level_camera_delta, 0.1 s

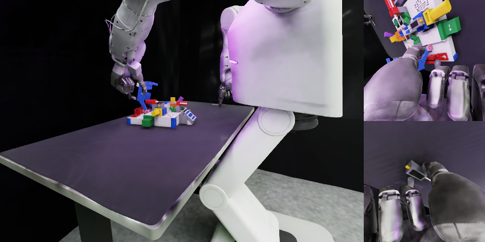R 273 228 1289, -8 100 2, -30 0 -95, 32, tips -40 -74 200, -36 -113 198, -18 -75 99, 1 -78 90, 19 -87 80. L -183 102 794, 48 83 29, -88 47 12, 35, tips -46 74 198, -44 118 199, -17 75 101, 3 76 93, 21 82 84. Camera 243, 0 26 97, 100 0 0

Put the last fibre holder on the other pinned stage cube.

R500502499500500500503t500499500i500501500 L500500500500500500501t500501500i500499500r500500500
